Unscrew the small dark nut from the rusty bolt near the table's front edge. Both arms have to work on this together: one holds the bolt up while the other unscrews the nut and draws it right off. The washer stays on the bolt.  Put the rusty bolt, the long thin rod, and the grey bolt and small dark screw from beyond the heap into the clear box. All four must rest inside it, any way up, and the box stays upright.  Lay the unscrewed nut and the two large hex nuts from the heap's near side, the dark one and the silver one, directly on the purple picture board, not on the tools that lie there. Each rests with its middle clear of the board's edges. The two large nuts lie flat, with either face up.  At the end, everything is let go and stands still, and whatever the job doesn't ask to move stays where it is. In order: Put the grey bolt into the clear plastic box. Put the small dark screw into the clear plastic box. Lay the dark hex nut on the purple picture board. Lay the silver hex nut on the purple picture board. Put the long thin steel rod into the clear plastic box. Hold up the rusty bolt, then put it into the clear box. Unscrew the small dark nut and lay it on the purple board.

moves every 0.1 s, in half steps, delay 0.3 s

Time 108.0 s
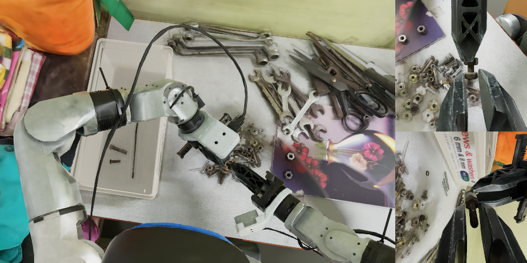C575 R517649274432531567476405520011e578605223 L514651276551570450432497427010e450602280

R506496492
R515492486
R519492480
R521492480
R521492480
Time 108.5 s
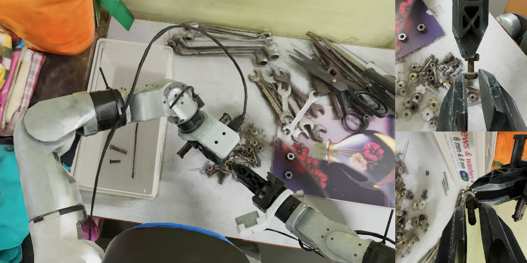C575 R518649274432531567476405520011e578604223 L514651276551570450433497426010e450602280

R521492480
R523496479496502501490
R526498480
R533512491486510496490 L489494505504506501491
